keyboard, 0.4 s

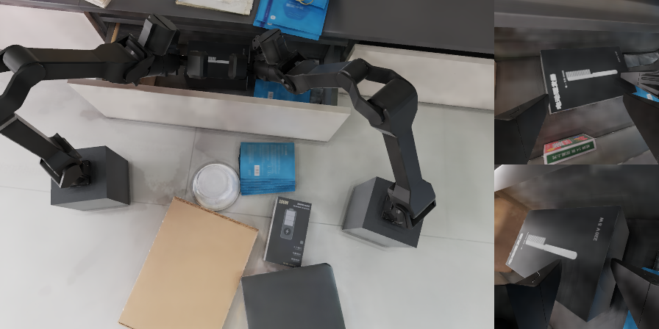R 0 832 498, -58 65 50, 81 52 27, 51. L -148 755 465, 40 76 52, 91 -28 -30, 78. Camera 970, 1 97 23, 100 -1 0

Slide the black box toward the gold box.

R> a34 r2 w4 x1 L> a55 r52 s65 k10 q5 j11 x1
